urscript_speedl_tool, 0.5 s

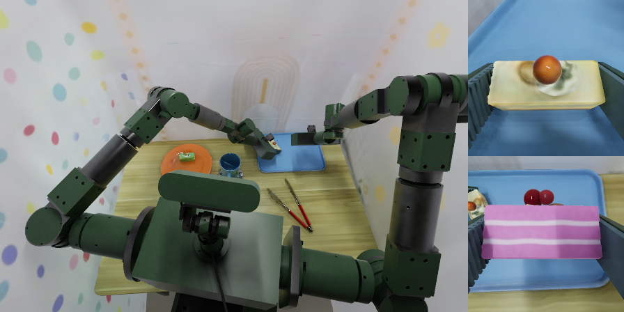R 284 807 612, -1 83 56, 100 0 2, 64. L 176 922 671, 64 69 34, 47 0 -88, 66. Camera 949, 0 83 56, 100 0 0

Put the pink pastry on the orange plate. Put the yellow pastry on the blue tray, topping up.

speedl(in_tool([0.002, -0.003, 0.002, 0.01, 0.00, 0.01]), a=5) # right
rq_move(98) # right
speedl(in_tool([-0.002, -0.005, 0.000, 0.00, -0.01, 0.01]), a=5) # left
rq_move(10) # left
